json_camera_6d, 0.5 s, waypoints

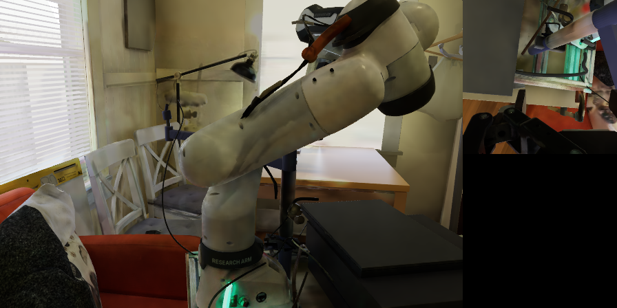R 210 -54 998, -27 93 -25, -87 -34 -35, 88. Camera 493, 0 -97 -23
{"arm": {"position": [0.210, -0.054, 0.998], "rotation": [0.408, -0.123, -0.905, -0.873, -0.342, -0.348], "gripper": 0.088}}

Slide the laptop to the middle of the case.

{"arm": {"position": [0.307, 0.072, 1.095], "rotation": [0.195, -0.494, -0.848, -0.977, -0.023, -0.211], "gripper": 0.088}}
